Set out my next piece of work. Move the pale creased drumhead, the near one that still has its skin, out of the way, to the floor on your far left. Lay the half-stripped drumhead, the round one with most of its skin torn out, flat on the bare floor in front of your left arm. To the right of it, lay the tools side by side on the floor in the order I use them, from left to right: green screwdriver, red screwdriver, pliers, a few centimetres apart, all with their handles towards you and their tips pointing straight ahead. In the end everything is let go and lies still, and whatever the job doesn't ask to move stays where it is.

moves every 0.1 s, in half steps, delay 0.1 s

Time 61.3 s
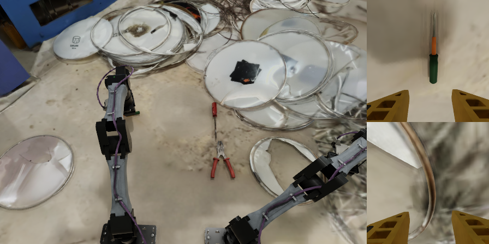C556 R654722339499600499596501471042 L437719417495598521475478594040

L509516522508496494500
L510514520508496494500
L510510520508496494500
L510510518508496494500
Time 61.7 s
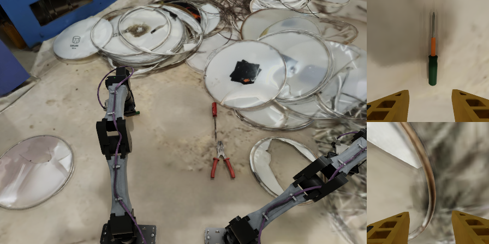C556 R654722339499600499596501471042 L437720418495597522475478594040

L510510518508496494500
L510510518508496494500
L510510516508496494500
L510510516506496494500
L510508516506496494500
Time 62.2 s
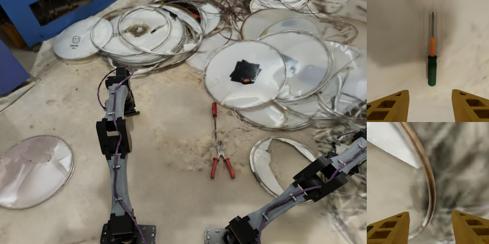C556 R654722339499600499596501471042 L437721418495597522474478594040

L510504518508496494500
L510502518508496494500
L510500518508498494500
L510500518508498494500
L510500518508498494500
L509526524508498494505
L511548528506498494505
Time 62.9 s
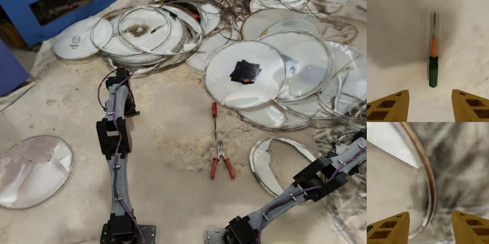C556 R654722339499600499596501471042 L437721418495598521474478594041

L511554528506498494500
L513560528506496494500
L513552530508496494500
L515542532510498494500
